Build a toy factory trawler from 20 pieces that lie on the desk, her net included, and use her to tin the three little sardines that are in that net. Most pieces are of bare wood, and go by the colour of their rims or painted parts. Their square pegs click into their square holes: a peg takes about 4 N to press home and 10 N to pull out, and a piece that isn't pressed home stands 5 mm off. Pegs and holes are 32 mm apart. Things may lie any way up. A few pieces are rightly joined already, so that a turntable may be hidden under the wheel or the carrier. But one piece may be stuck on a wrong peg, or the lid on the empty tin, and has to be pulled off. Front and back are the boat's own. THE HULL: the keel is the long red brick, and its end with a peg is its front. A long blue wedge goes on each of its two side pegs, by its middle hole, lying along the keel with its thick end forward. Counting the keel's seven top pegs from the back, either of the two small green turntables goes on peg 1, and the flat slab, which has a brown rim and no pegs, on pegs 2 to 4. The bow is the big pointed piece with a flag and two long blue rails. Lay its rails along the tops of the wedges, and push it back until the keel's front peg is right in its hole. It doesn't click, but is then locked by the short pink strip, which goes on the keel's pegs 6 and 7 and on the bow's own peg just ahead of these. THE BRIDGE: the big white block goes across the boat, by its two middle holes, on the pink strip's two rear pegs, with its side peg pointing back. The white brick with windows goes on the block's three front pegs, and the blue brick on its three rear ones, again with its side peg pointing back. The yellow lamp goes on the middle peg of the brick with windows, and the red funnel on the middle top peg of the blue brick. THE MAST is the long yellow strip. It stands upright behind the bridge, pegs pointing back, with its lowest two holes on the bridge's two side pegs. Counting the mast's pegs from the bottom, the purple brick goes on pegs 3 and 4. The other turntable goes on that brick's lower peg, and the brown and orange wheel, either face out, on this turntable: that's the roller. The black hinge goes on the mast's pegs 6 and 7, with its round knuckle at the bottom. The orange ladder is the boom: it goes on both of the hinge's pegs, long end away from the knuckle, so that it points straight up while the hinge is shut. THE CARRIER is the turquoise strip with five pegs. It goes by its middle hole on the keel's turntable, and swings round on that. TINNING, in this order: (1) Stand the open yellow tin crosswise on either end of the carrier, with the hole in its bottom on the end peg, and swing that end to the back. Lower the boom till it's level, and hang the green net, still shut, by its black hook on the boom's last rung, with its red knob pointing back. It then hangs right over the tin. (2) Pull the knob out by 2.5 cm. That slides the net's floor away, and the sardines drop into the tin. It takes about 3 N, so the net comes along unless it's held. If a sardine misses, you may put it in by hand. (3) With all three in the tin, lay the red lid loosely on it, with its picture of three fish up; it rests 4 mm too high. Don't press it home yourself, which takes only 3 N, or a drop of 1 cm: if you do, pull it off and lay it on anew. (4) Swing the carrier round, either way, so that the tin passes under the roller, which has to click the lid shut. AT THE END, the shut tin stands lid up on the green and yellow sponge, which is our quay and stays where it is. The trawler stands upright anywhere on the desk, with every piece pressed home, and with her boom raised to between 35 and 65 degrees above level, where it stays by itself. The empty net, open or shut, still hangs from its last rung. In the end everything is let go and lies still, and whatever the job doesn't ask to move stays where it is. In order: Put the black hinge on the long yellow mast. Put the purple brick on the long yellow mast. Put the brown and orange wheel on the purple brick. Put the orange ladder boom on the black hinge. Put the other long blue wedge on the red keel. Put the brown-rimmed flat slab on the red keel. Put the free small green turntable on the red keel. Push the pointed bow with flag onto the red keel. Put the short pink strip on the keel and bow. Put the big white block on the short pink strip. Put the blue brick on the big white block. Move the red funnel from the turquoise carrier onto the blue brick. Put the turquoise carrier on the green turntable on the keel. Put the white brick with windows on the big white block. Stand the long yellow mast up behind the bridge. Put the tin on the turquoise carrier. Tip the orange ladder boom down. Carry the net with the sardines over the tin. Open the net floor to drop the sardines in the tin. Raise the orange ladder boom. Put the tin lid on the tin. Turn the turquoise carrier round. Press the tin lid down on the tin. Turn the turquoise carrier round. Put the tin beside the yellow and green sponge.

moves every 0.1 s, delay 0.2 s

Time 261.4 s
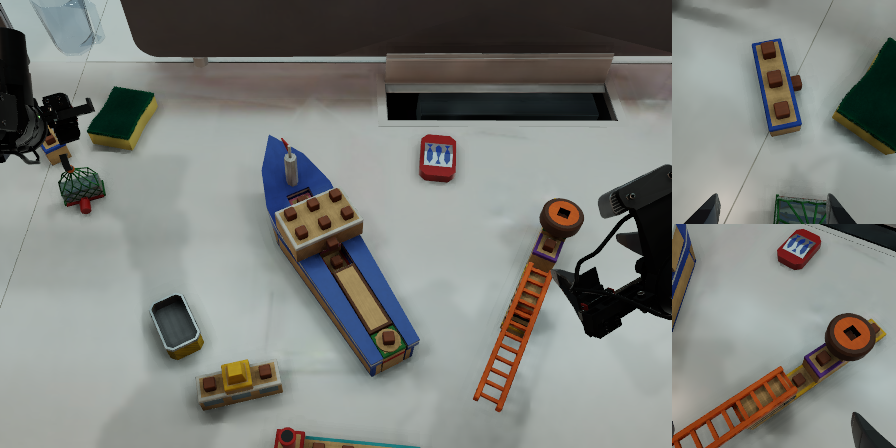C556 R568634332464565567588500548087 L398653393468575559589502545050

R509498494501496501500 L493507517506490503500
R507499495 L494505515505492503500
R506499496 L495504512504493502500
R503500497 L496502509504494502500
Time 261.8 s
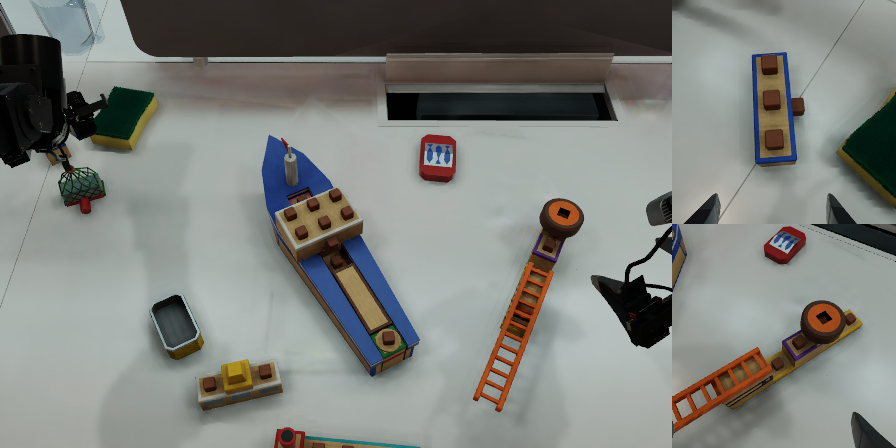C556 R573633330462564567587499550087 L397659400461572558584501555050

R500502499 L495501507503496502500
R499502500 L494501506502497502500
R499502500499500501500 L494501505
R499502500 L493501505
